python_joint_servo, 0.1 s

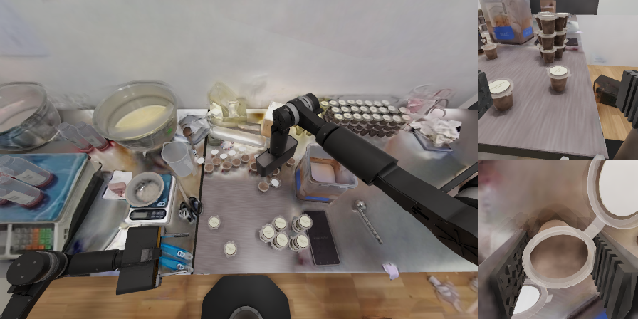R joints -33 105 56 -20 15 79 -8, 608 -96 31, 2 -11 -99, 58 -81 10, 37. L joints -73 -82 98 -109 -84 75 86, 332 191 89, 10 -98 -18, -99 -10 0, 80. Camera 293 46 631, 52 -1 -85, -1 -100 1
right.servo_j([-0.579, 1.835, 0.969, -0.357, 0.258, 1.378, -0.137])
right.gripper.move(0.037)
left.servo_j([-1.277, -1.436, 1.705, -1.896, -1.471, 1.304, 1.503])
left.gripper.move(0.080)

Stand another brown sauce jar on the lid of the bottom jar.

right.gripper.move(0.026)
